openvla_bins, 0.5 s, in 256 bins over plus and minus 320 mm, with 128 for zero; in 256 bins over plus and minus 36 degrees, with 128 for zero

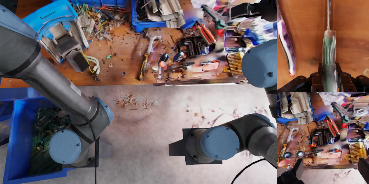R 338 -237 604, -2 -18 98, 100 -2 2, 88. L -583 -138 1063, 1 31 95, 95 -30 9, 21. Camera 985, -1 -31 -95

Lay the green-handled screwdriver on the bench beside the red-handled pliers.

128 128 128 128 128 128 255 128 128 128 128 128 128 103
